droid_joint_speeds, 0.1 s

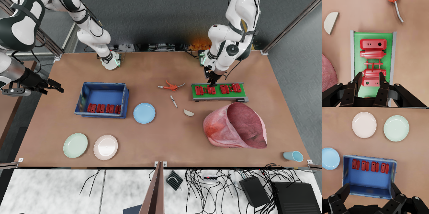R joints -4 2 -3 -86 4 89 -10, 567 -571 480, 1 4 -100, 7 -100 -4, 90. L joints -18 -24 0 -159 1 136 69, 353 420 192, 0 0 -100, -100 -4 0, 40. Camera 869 24 1056, -34 -1 -94, 0 100 -2

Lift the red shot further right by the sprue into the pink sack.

[0.00, 0.00, 0.00, 0.00, 0.00, 0.00, 0.00, 0.00, 0.01, 0.25, 0.00, -0.09, 0.01, 0.34, 0.00, 0.56]
